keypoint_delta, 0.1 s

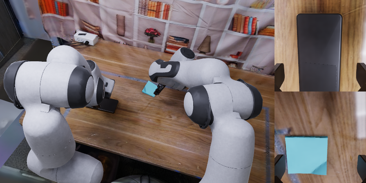R 128 1068 831, -29 94 16, -47 1 -88, 85. L -172 1055 751, 6 97 23, -24 23 -94, 85. Camera 1157, 1 80 60, 100 -1 0

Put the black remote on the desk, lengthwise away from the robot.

R498506503499499501496498502 L500499498499501500499501500
